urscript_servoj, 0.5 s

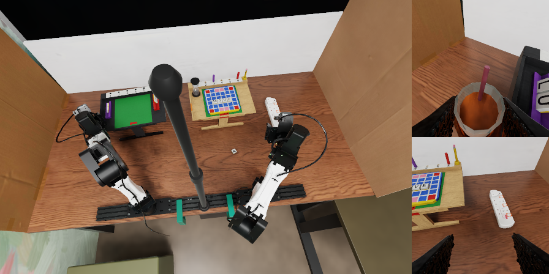R joints -41 37 37 -28 -31 -15, 245 -343 250, 90 -12 -41, -12 -99 1, 62. L joints 32 99 57 19 2 0, 432 515 181, 79 46 -40, 50 -86 0, 42. Camera -194 -10 1011, 48 -3 -88, -10 -99 -2
servoj([-0.7097, 0.6462, 0.6415, -0.4886, -0.5334, -0.2610]) # right
rq_move(89) # right
servoj([0.5572, 1.7355, 0.9944, 0.3250, 0.0393, -0.0016]) # left
rq_move(141) # left

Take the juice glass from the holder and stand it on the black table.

rq_move(88) # right
servoj([0.5577, 1.6219, 0.9923, 0.3221, 0.0370, 0.0003]) # left
rq_move(177) # left
